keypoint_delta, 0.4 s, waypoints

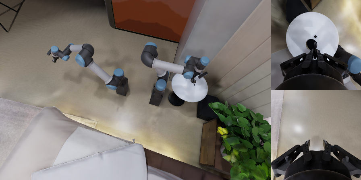R -1010 1423 1076, -44 88 16, 35 0 94, 50. L 600 1240 706, 1 100 -3, -87 0 -50, 10. Camera 1629, 0 91 42, 100 0 0

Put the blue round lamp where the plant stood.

R500500500502500504498500496 L500503501510499504493499494
